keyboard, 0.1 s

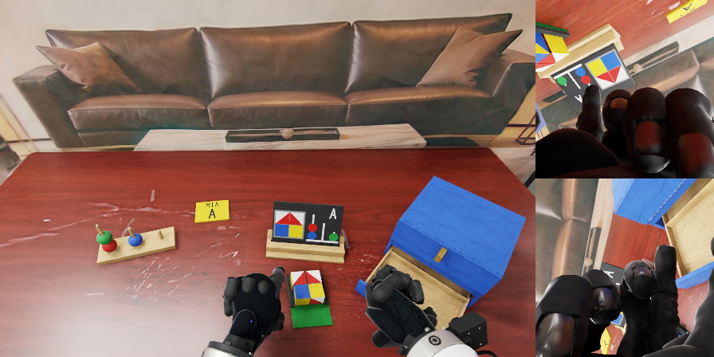R 256 486 227, 76 51 40, 48 -3 -88, 30, tips -55 -135 167, -27 -169 162, -30 -151 102, -14 -149 95, -3 -130 70. L 2 541 259, 35 80 49, -1 -52 85, 57, tips -44 122 204, -24 183 197, -1 133 118, 2 131 100, 14 126 83. Camera 616, 0 68 73, 100 0 0

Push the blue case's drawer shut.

R> a6 f14 s3 k2 L> a17 r4 s2 k1 q1 z3
